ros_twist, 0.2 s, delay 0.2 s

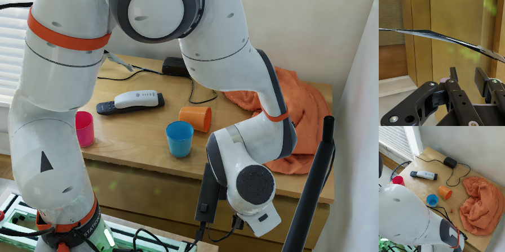R 238 -322 -14, 45 11 -89, 89 4 46, 29. Camera -369 -380 876, 67 22 -71, 30 -95 0

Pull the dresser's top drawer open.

twist: {linear: {x: 0.002, y: 0.003, z: 0.002}, angular: {x: 0.00, y: 0.00, z: 0.00}}
gripper: {position: 0.030}
